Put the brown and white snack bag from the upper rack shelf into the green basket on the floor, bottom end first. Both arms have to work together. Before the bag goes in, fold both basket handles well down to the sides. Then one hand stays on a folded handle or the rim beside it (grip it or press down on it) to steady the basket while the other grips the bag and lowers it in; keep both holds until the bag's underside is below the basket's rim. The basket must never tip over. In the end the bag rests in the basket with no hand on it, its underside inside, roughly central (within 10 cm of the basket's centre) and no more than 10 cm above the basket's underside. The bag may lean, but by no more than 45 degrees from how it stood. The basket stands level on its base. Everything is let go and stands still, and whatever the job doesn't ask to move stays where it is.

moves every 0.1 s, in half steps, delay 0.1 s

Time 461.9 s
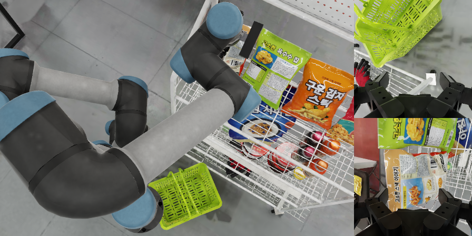C573 R539721380520590539460544419085 L480930338544584469419552527085

L539574452499522479500
L534562455499520480500
L527552458500520482500
L520542462501518484500
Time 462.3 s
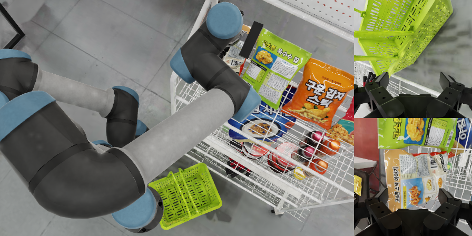C573 R539721380520590539460544419085 L489943330551578462432563538085

L513534467500514487500
L509526472500512487500
L505518478500510491500
L500510487500506496500
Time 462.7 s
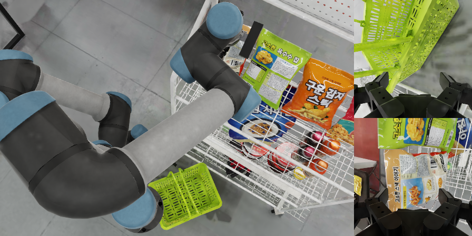C573 R539721380520590539460544419085 L492948324554573458442569544085

L497506495
L496504497
L496502497
L495502498
